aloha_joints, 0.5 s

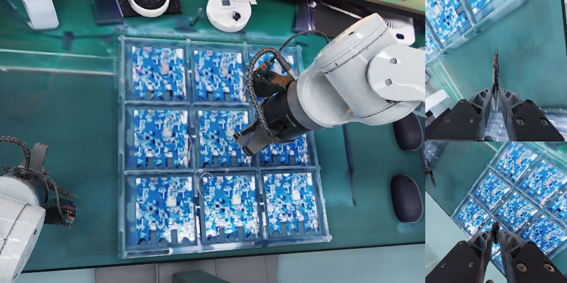R joints 18 -56 -18 -116 162 46 -48, 312 12 184, -1 25 -97, 65 -73 -20, 11. L joints 155 -30 -138 -138 34 4 -69, 266 359 95, 34 6 -94, -88 38 -30, 10. Camera 158 199 717, 27 -22 -94, -6 -97 22
[2.698, -0.519, -2.411, -2.414, 0.588, 0.063, -1.211, 0.12, 0.323, -0.981, -0.322, -2.023, 2.821, 0.805, -0.835, 0.14]

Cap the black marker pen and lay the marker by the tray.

[2.677, -0.587, -2.401, -2.443, 0.559, -0.009, -1.008, 0.00, 0.335, -1.015, -0.332, -1.956, 2.820, 0.825, -0.771, 0.00]
